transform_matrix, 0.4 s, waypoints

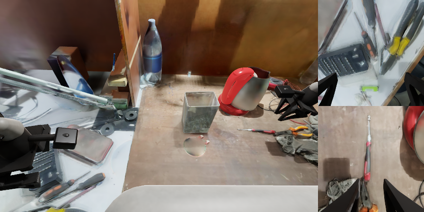R 457 -401 103, 5 35 -93, 99 -10 1, 31. L 226 349 181, -1 5 -100, -97 -26 0, 89. Base. Camera 66 61 557, 70 0 -72, 0 -100 0
right matrix: 0.091 0.995 0.046 0.457 0.930 -0.101 0.354 -0.401 0.357 0.011 -0.934 0.103; gripper: 0.031
left matrix: 0.256 -0.967 -0.014 0.226 -0.965 -0.256 0.052 0.349 -0.054 0.000 -0.999 0.181; gripper: 0.089
base: 0.000 0.000 0.000

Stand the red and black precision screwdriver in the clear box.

right matrix: 0.100 0.994 0.054 0.455 0.914 -0.113 0.389 -0.402 0.393 0.011 -0.920 0.097
left matrix: 0.260 -0.965 -0.018 0.226 -0.964 -0.261 0.049 0.349 -0.052 0.004 -0.999 0.181
